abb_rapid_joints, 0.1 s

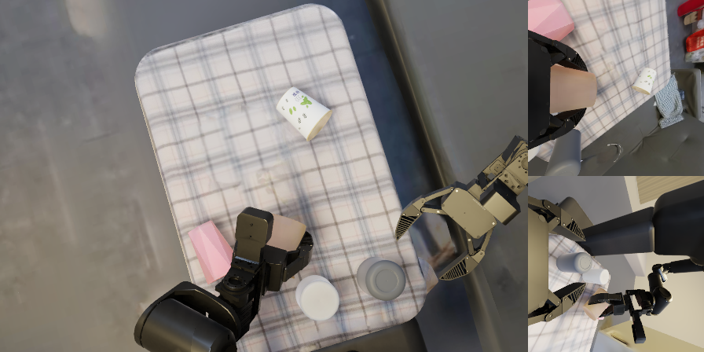R joints -33 -53 72 -69 -34 -44 80, 242 -175 155, -47 80 -37, 86 51 0, 87. L joints -5 23 -33 -111 44 63 13, 350 8 62, 34 -48 -81, -53 -81 25, 76. Camera 363 41 1169, 8 -2 -100, -30 -95 0
T_ROB_R: MoveAbsJ [-32.5,-52.9,72.2,-68.9,-34.3,-44.1,79.9], vmax, fine, tool0;
T_ROB_R: g_MoveTo 86.5;
T_ROB_L: MoveAbsJ [-4.6,23.0,-32.9,-110.7,43.8,63.1,12.5], vmax, fine, tool0;
T_ROB_L: g_MoveTo 76.3;

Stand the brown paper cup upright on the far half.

T_ROB_R: g_MoveTo 87.1;
T_ROB_L: MoveAbsJ [-4.5,23.0,-32.7,-111.1,43.9,63.2,12.7], vmax, fine, tool0;
T_ROB_L: g_MoveTo 74.8;
